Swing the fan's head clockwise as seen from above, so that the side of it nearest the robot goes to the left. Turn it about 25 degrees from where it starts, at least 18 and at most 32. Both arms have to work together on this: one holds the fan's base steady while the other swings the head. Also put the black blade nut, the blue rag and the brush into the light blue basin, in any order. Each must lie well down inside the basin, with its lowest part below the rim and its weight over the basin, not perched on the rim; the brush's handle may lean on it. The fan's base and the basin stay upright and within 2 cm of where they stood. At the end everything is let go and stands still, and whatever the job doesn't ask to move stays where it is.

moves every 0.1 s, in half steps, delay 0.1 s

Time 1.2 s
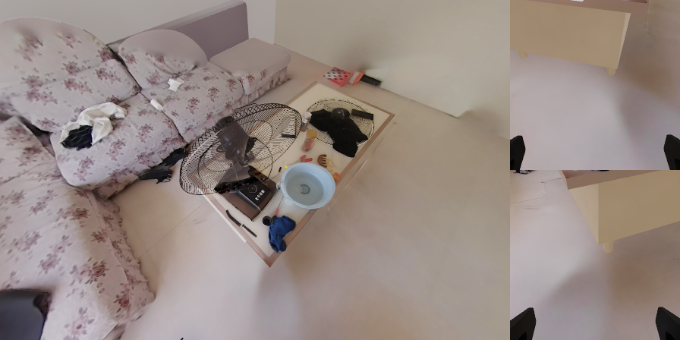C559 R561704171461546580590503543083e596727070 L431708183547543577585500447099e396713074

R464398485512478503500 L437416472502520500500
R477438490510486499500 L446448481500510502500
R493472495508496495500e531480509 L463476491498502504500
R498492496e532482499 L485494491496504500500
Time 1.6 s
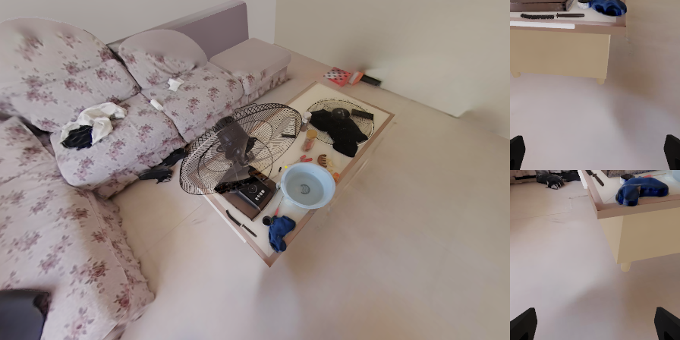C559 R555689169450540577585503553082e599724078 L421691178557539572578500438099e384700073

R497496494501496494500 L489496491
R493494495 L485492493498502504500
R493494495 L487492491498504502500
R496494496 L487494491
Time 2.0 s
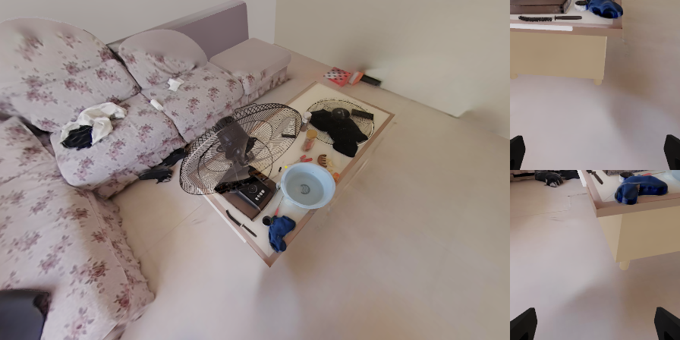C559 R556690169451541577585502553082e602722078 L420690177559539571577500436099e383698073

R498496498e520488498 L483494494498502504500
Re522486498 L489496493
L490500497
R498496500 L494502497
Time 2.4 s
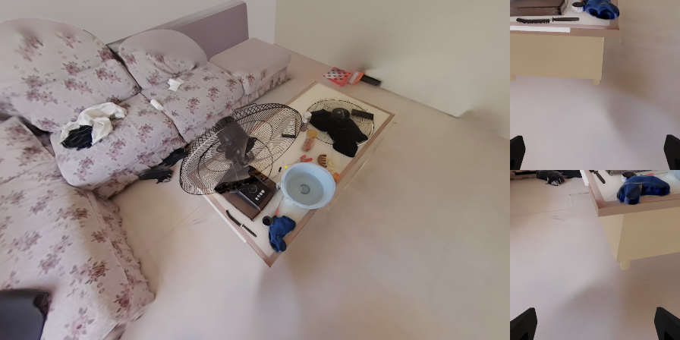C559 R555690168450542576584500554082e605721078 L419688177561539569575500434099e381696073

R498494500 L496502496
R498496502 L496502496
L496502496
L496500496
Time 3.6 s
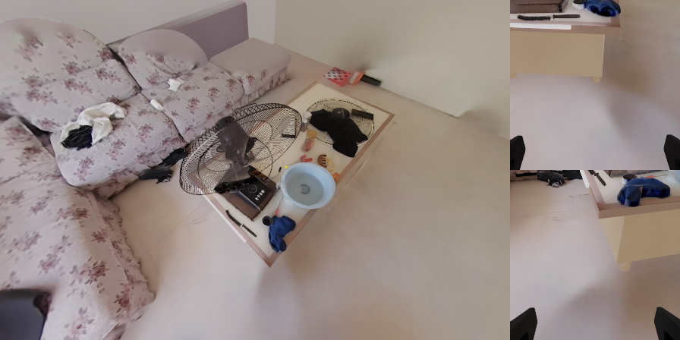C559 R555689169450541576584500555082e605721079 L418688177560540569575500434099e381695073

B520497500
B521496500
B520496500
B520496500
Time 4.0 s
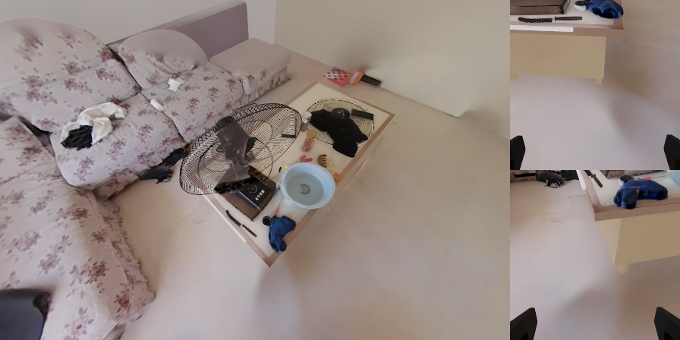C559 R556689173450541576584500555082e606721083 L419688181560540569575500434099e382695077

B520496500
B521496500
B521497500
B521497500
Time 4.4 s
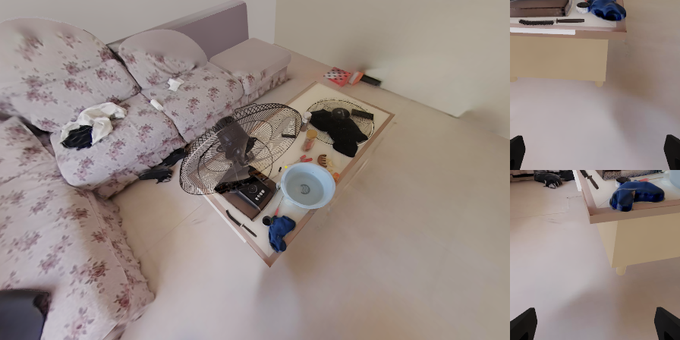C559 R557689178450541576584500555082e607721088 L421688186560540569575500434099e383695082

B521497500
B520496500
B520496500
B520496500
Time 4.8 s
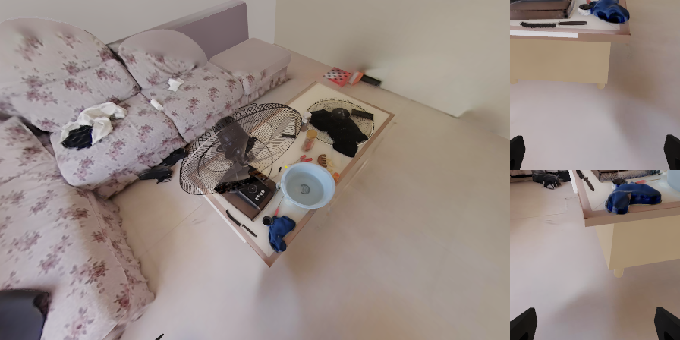C559 R558689183450541576584500555082e608721093 L422688191560540569575500434099e384695087

B521496500
B521496500
B521496500
B521496500
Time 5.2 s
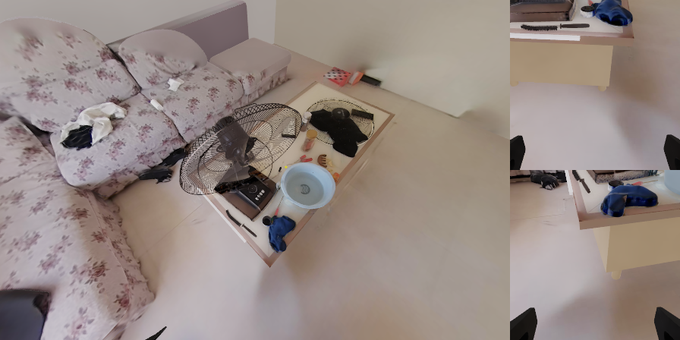C559 R559689188450541576584500555082e610721097 L423688196560540569575500434099e385695092

B520497500
B520497500
B520497500
B520496500
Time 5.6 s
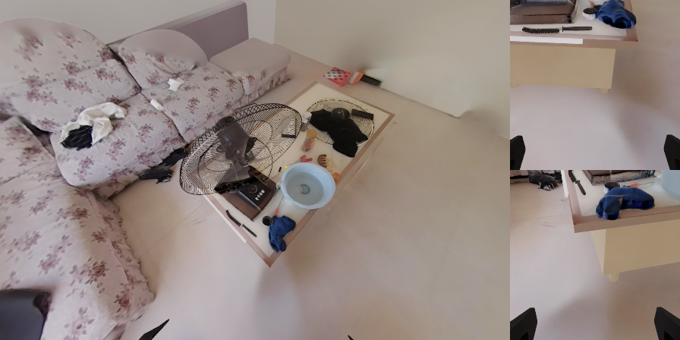C559 R561689193450541576584500555082e611721102 L424688200560540569575500434099e387695096

B521496500
B521496500
B521496500
B521497500
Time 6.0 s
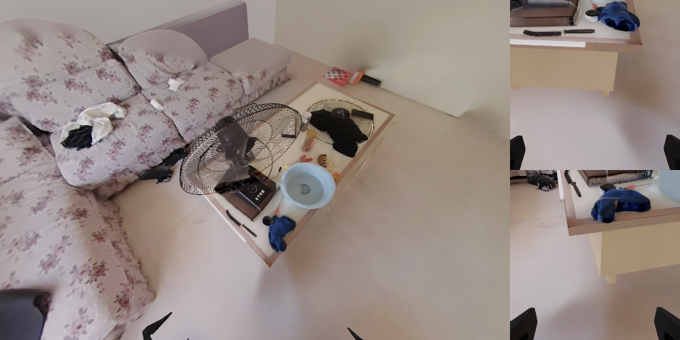C559 R562689197450541576584500555082e612721107 L425688205560540569575500434099e388695101

B521497500
B520497500
B520496500
B520496500
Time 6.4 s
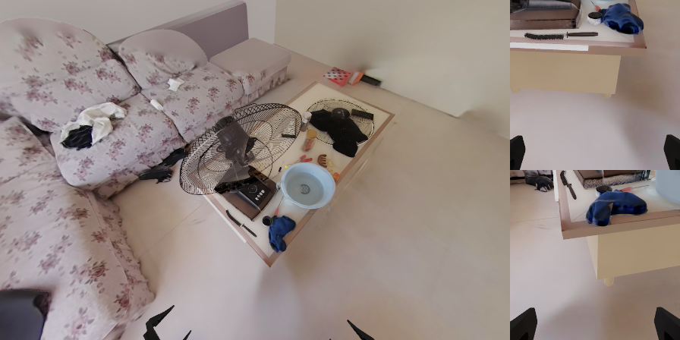C559 R563689202450541576584500555082e613721112 L426688210560540569575500434099e389695106

B520496500
B521496500
B521496500
B521496500
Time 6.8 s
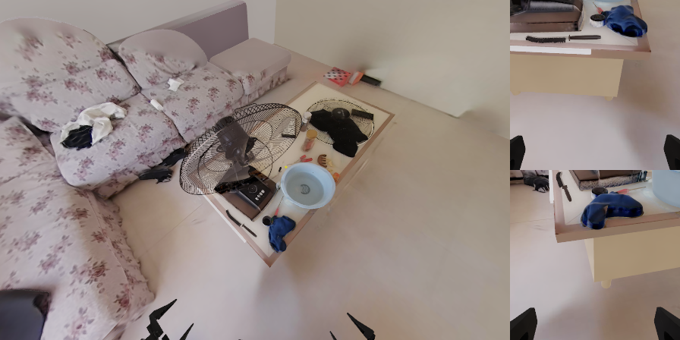C559 R564689207450541576584500555082e614721116 L428688215560540569575500434099e390695111

B521496500
B520497500
B520497500
B520497500
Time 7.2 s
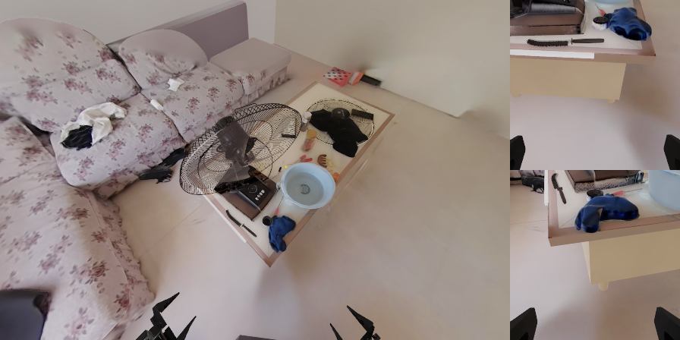C559 R565689212450541576584500555082e616720121 L429688219560540569575500434099e391695115

B520496500
B521496500
B521496500
B521496500
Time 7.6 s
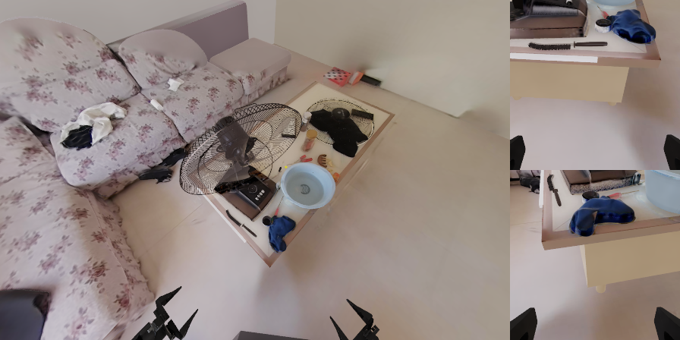C559 R567689216450541576584500555082e617720126 L430688224560540569575500434099e392695120

B521496500
B520496500
B520497500
B520497500
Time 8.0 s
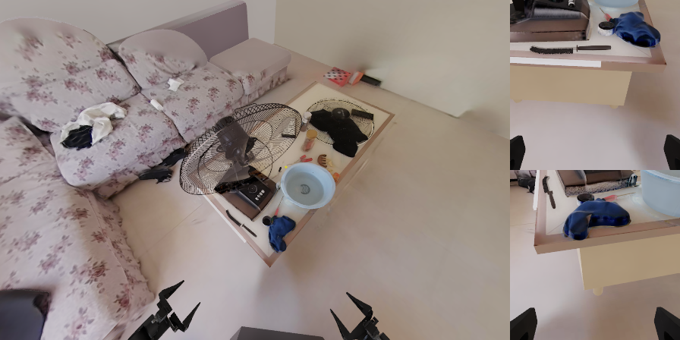C559 R568689221450541576584500555082e618720131 L431688229560540569575500434099e394695125

B520497500
B521496500
B521496500
B521496500
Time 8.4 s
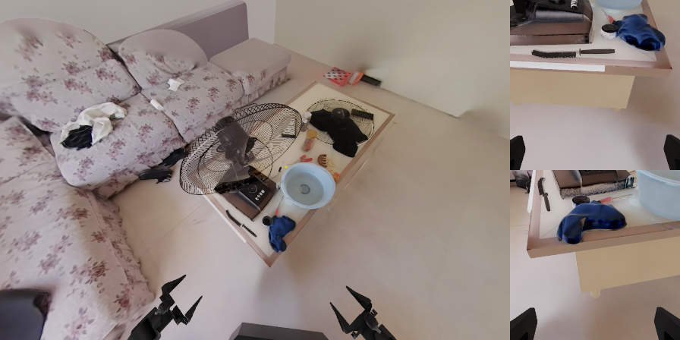C559 R569689226450541576584500555082e619720135 L432688234560540569575500434099e395695130

B521496500
B521496500
B520496500
B520497500
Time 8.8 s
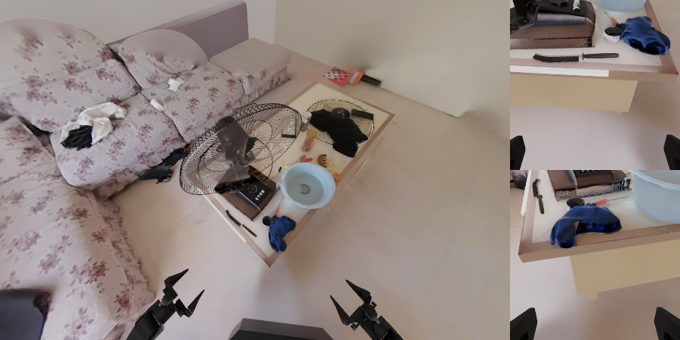C559 R570689231450541576584500555082e620720140 L434688239560540569575500434099e396695135

B520497500
B520497500
B521496500
B521496500
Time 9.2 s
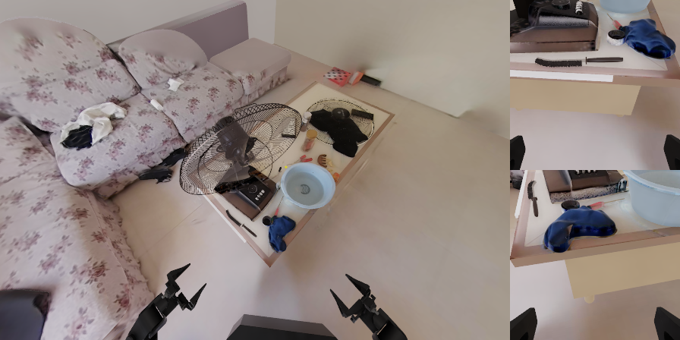C559 R571689235450541576584500555082e622720145 L435688243560540569575500434099e397695139

B521496500
B521496500
B520496500
B520497500
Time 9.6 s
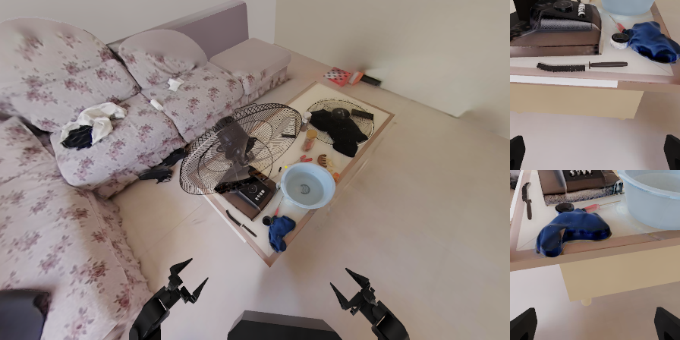C559 R573689240450541576584500555082e623720150 L436688248560540569575500434099e398695144

B520497500
B520497500
B521496500
B521496500
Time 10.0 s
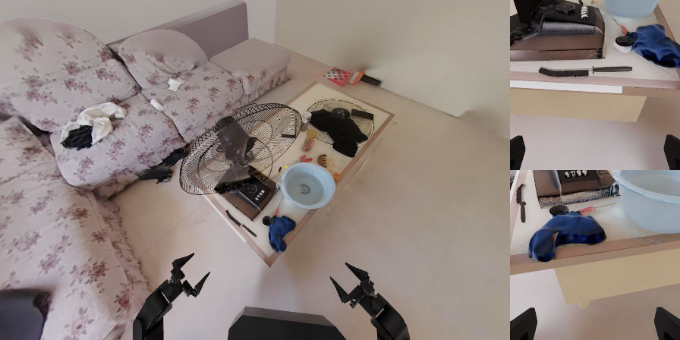C559 R574689245450541576584500555082e624720155 L437688253560540569575500434099e400695149

B521496500
B521496500
B521496500
B520496500
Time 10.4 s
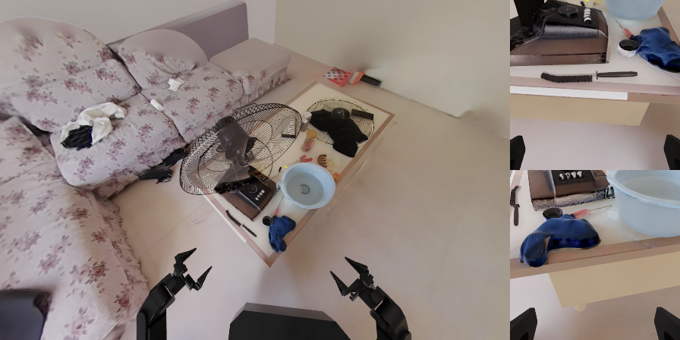C559 R575689250450541576584500555082e625720159 L439688258560540569575500434099e401695154

B520497500
B520497500
B520497500
B521496500
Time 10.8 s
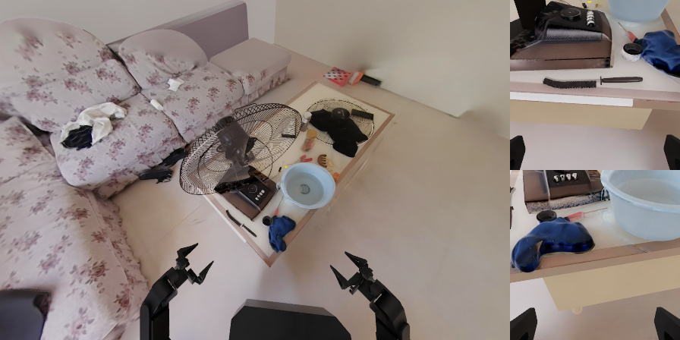C559 R576689255450541576584500555082e626720164 L440688262560540569575500434099e402695158

B521496500
B521496500
B521496500
B520496500
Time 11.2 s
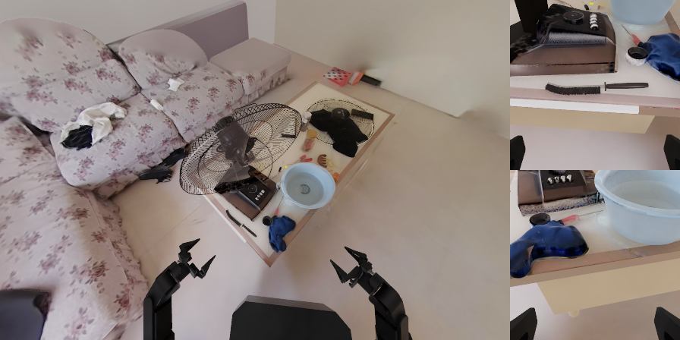C559 R577689259450541576584500555082e628720169 L441688267560540569575500434099e403695163

B520496500
B520497501
B520497500
B521497500
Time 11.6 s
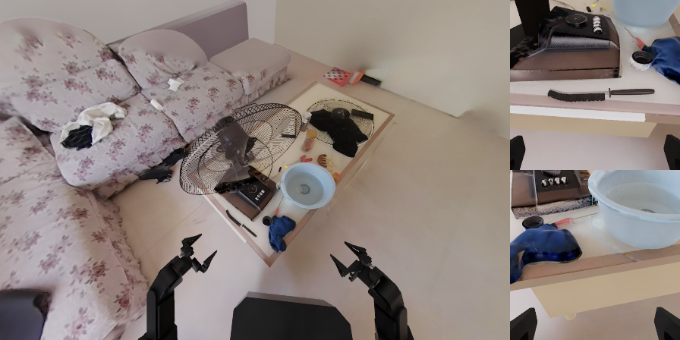C559 R579689264450541576584500555082e629720174 L442688272560540569575500434099e405695168

B521496500
B521496500
B521496500
B520496500
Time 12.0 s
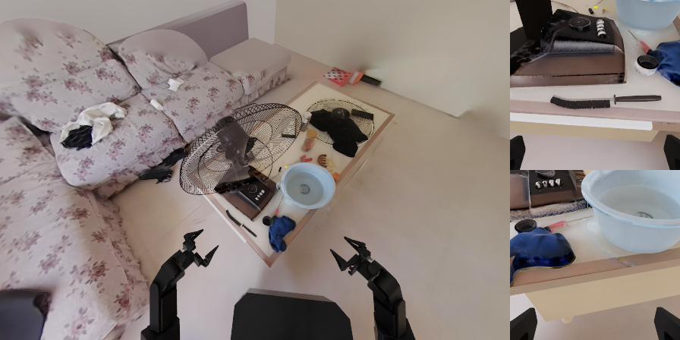C559 R580689269450541576584500555082e630720178 L443688277560540569575500434099e406695173

B520496500
B520496500
B516497500
B511498500
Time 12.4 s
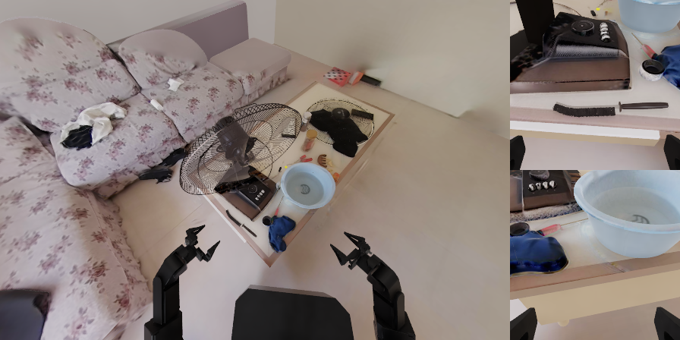C559 R581689273450541576584500555082e631720183 L444688281560540569575500434099e407695177

B506499500
hold
hold
hold
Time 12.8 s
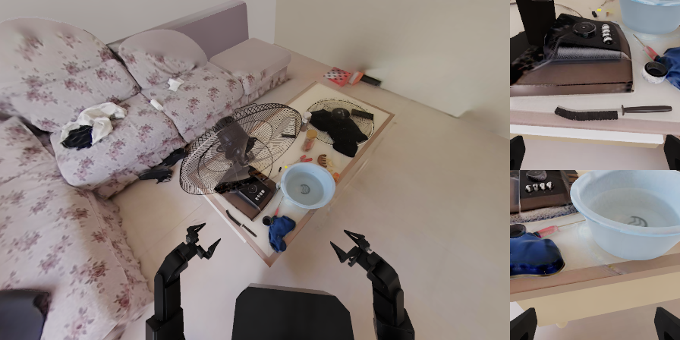C559 R581689275450541576584500555082e631720186 L445688283560540569575500434099e407695179

R474506506496498496500
R449514513491494493500
R425514519491490491500
R422520523487492493500
R426522523485492493500e484484562
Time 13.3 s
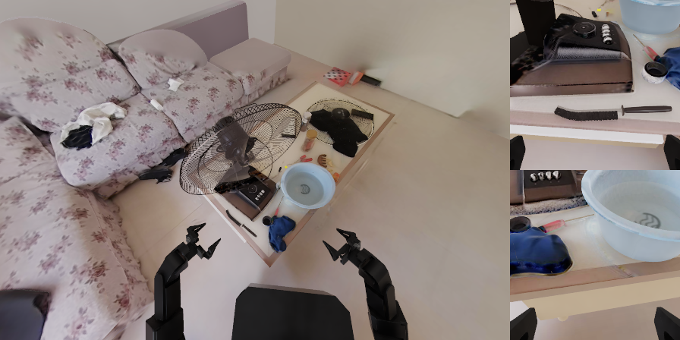C559 R573691277451548572582497557082e628720193 L445688283560540569575500434099e407695179

R428524523487492491500e490478561
R430526523487490487500
R432526525485492489500
R449516517492494497500e486484542
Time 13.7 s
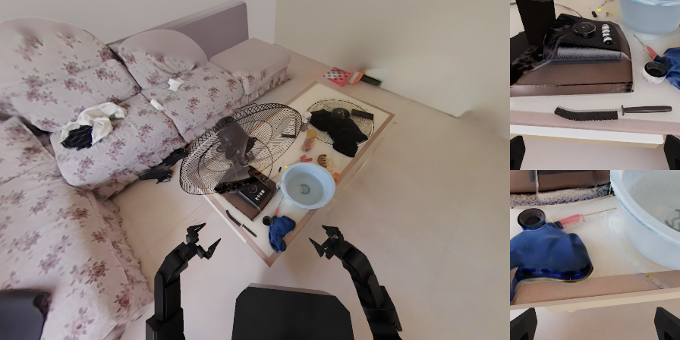C559 R559695281451558565579497562082e625717204 L445688283560540569575500434099e407695179

R449516515492494497500e494476543
R449526517487494487500
R432526524485492487500
R449514515492494497500
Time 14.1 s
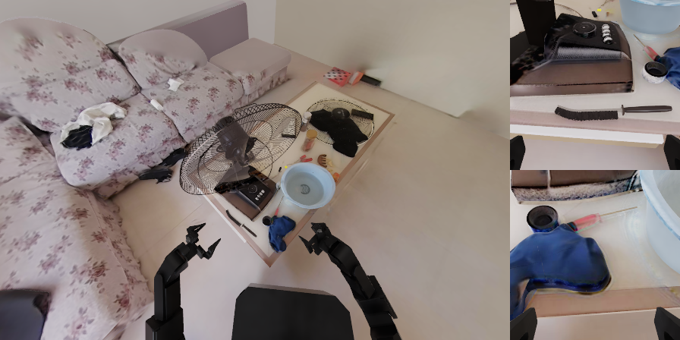C559 R549698284452565559576497565082e621713214 L445688283560540569575500434099e407695179

R449518515491496495500e486472543
R446524519487496489500e487460553
R434526522487490485500
R459518516489496495500
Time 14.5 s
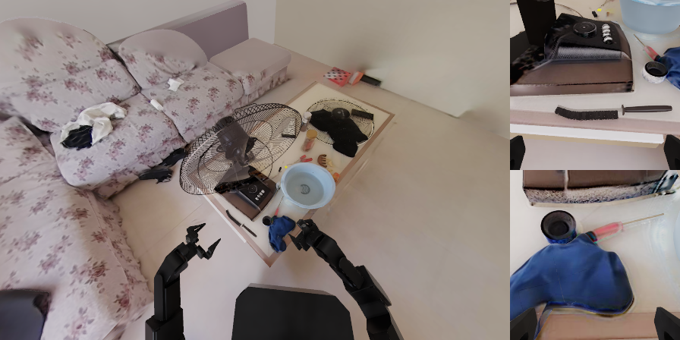C559 R538700288453571553573497569082e616708223 L445688283560540569576500434099e407695179

R447522511487494495500e473472539
R443522515487494491500e474460547
R444520521491494489500
R449518513489494495500
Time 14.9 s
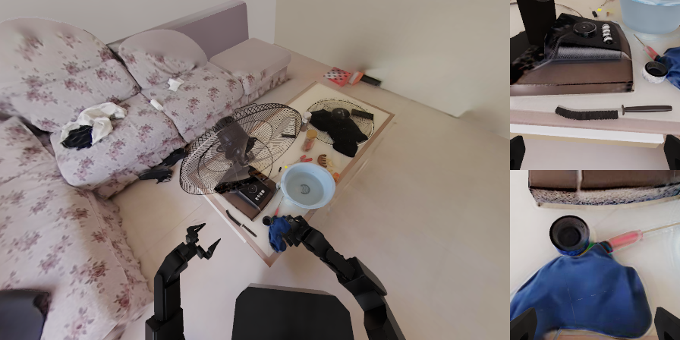C559 R529703291455576547570498571082e611701232 L445688283560540569576500434099e407695179

R456520506489494495500e475470532
R467514509491498495500e487462533
R477508512495498492500
R479510508496498496500
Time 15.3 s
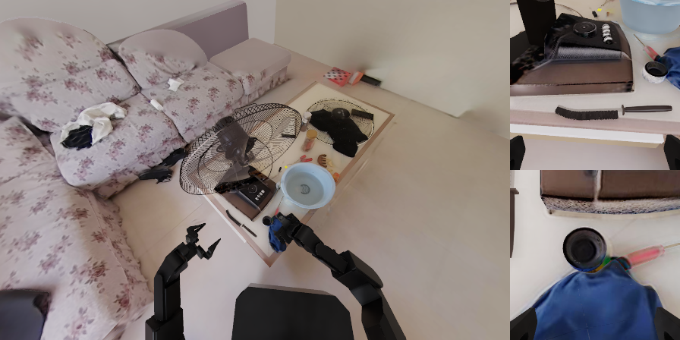C559 R521705292456580542568499573082e607696237 L445688283560540569576500434099e407695179

R476512502494498499500
R476508500494498499500e494470521
R478504504e496462524
R487504507499496494500
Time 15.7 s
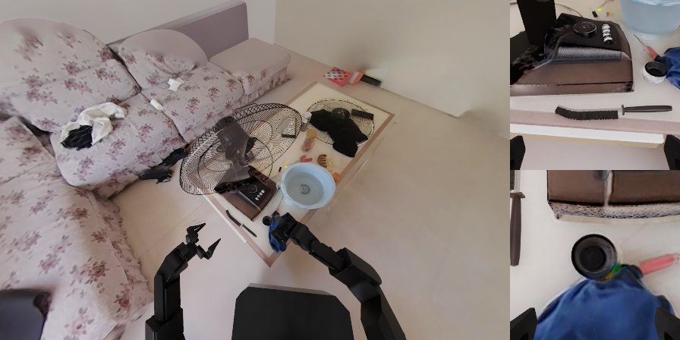C559 R517706293456581538567501574082e605693240 L445688283560540569576500434099e407695179

R490510505
R494512503
R496506500e499488506
R494504499e499488506
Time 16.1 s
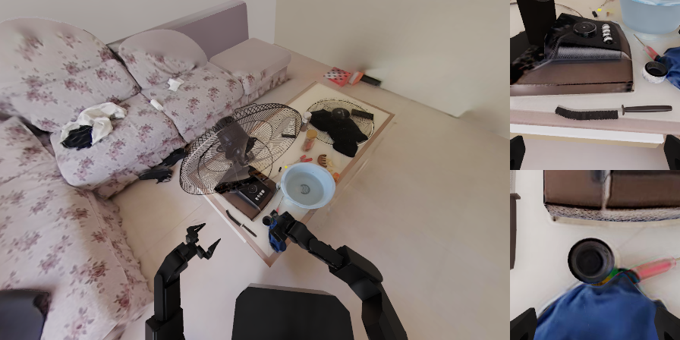C559 R517707294458582538567500574082e604690242 L445688283560540569576500434099e407695179

hold
hold
hold
hold
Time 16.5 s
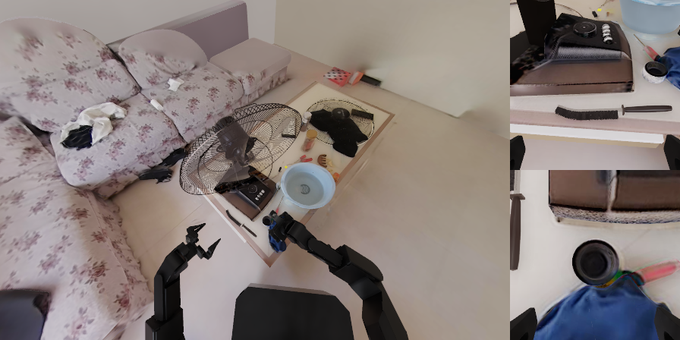C559 R516707294458582537566500575082e604689243 L445688283560540569576500434099e407695179

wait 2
R490512505498492496500
R485524513495482494500
R480536528495478490500
R475538534495474488500
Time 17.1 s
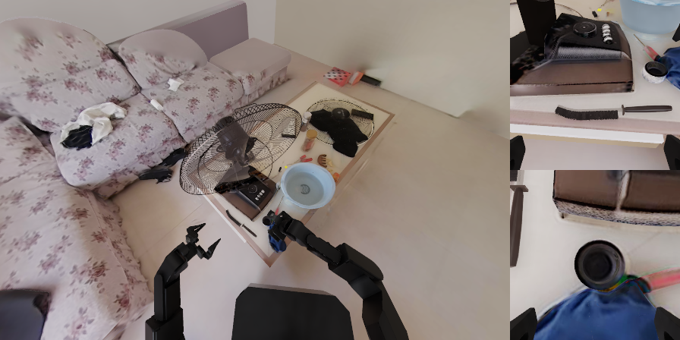C559 R514711295456584532559500581082e603687244 L445688283560540569576500434099e407695179

R475540528493474489500e465450529
R481538530493478491500e464452527
R490538525497490490500
R490534519
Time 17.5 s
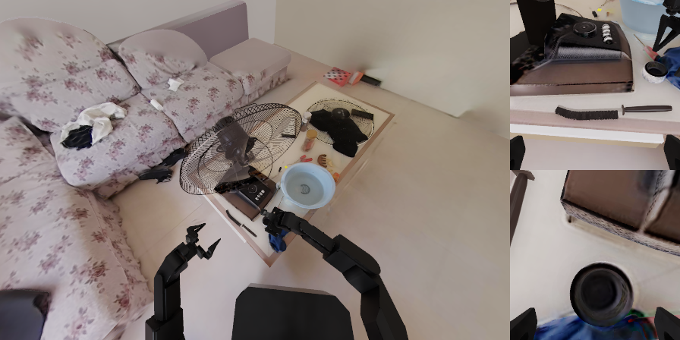C559 R509718300456588520543500590082e598679249 L445688283560540569576500434099e407695179

R484530505
R488524505
R490520501
R494520499
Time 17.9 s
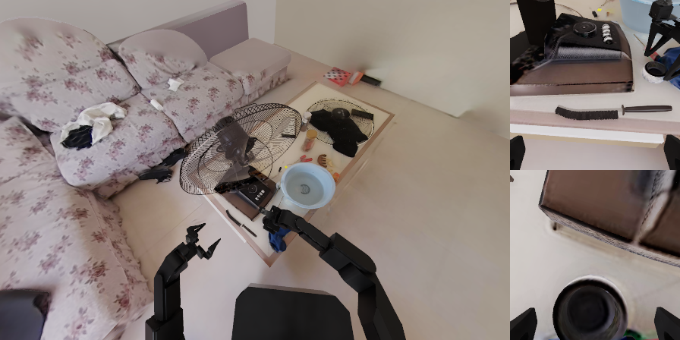C559 R507722302457588520544501590082e594679249 L445688283560540569576500434099e407695179

R494522497
R491524495
R491524495
R491520495
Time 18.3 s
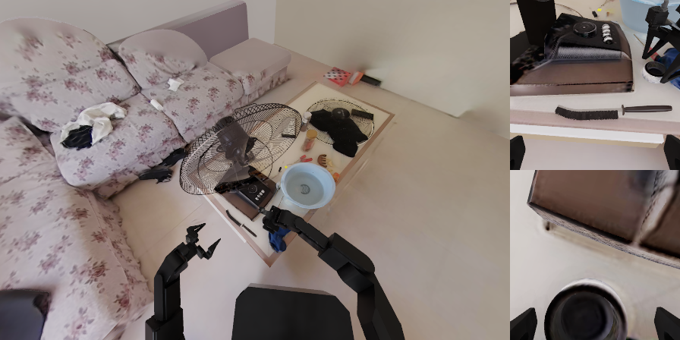C559 R507724303457588521544500590082e593679249 L445688283560540569576500434099e407695179

R495514494
R495510494
R495508494500498500492
R495508494500498500492
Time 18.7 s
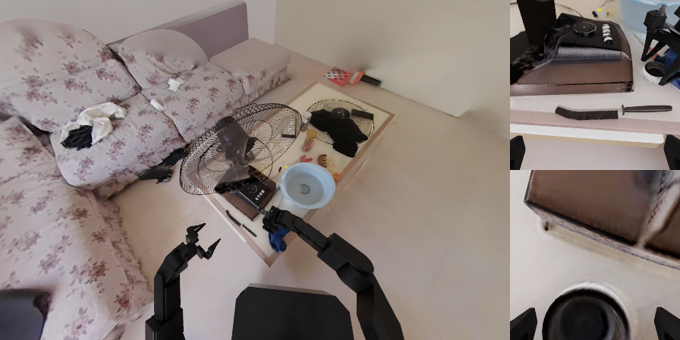C559 R507726303457588520544501590080e593680249 L445688283560540569576500434099e407695179

R495508494500498498485
R496506496500500498485
R496502496500500500485
R498502496500498500485
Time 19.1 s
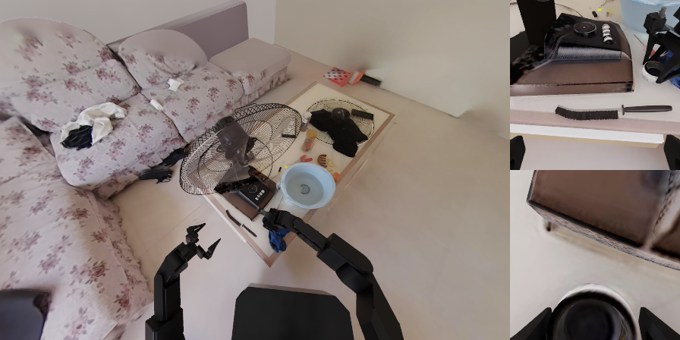C559 R506727302457588520543500590058e592680249 L445688283560540569576500434099e407695179

R500500498500498500485
R500500498500500500485
R502502500500500500492
R500500498500500500492
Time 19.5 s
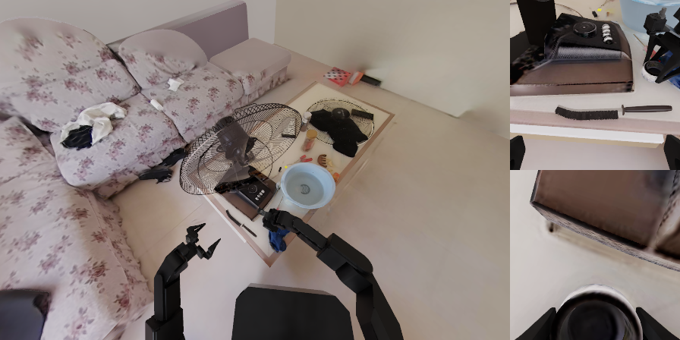C559 R506727302457588520543500590054e592680249 L445688283560540569576500434099e407695179

R502502500500500500492
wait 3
R500476498
R500450498
R502418504505506506490
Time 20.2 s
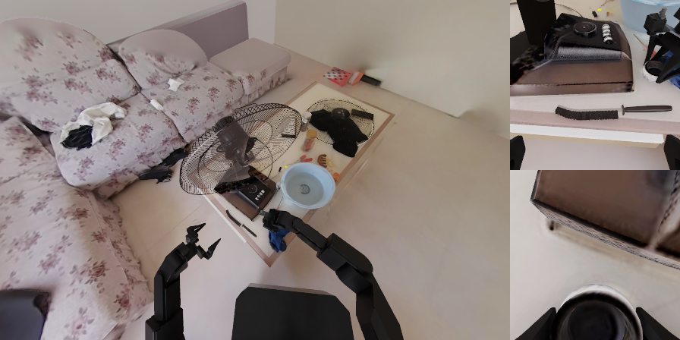C559 R506727302458588520543500590054e592680249 L445688283560540569576500434099e407695179

R503392512509514513490
R514380517516520519490
R518388516516524521490
R519396510516524519490
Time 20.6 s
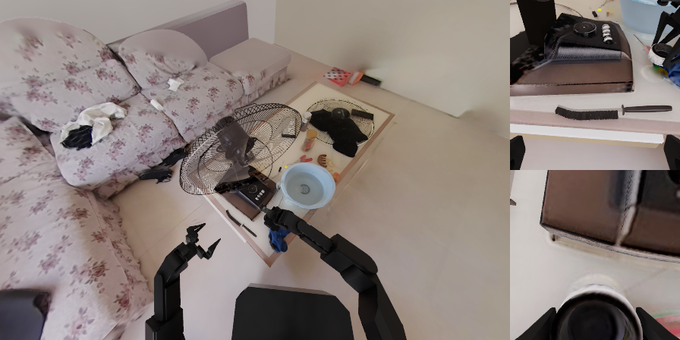C559 R509713303457586528555500583054e596679249 L445688283560540569576500434099e407695179

R517398510516524519490
R515408507516518517490
R515418507513516515490
R511444505509510509490
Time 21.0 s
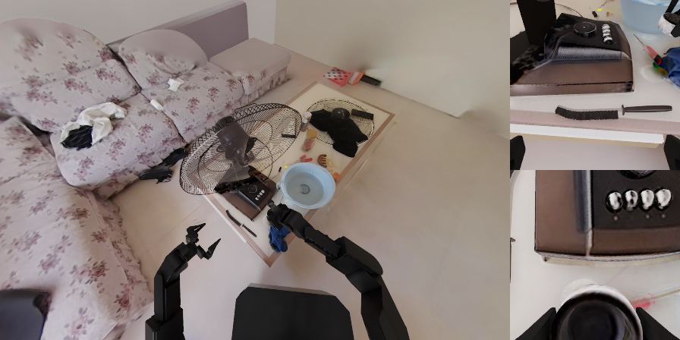C559 R512699305456579542569500572054e600679248 L445688283560540569576500434099e407695179

R504464502507502505490e510484503
R502476504e509484505
R504480502
R500476502
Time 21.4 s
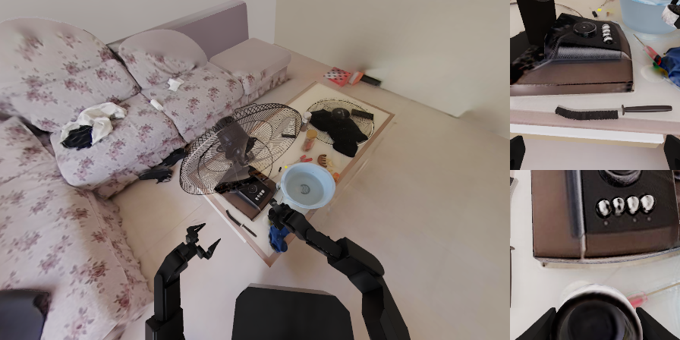C559 R513696305456577545572500570054e602679248 L445688283560540569576500434099e407695179

R500476502
R502480502
R502490502
R500494502
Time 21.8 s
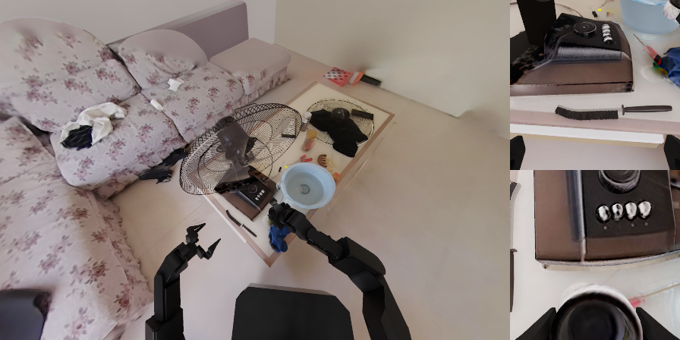C559 R513694305455577546571500570054e602678248 L445688283560540569576500434099e407695179

R500496502
hold
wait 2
R524498518498502500490 L526506500494500503500
R549494536498506500490 L550510497489500507500
